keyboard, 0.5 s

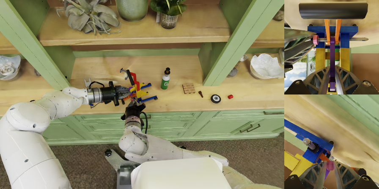R -56 765 399, -5 43 90, -81 51 -29, 15. L -69 717 436, 90 30 31, -32 1 95, 8. Camera 809, 0 87 50, 100 0 0

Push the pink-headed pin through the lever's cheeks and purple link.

R> a3 w7 i1 e1 x15 L> x8
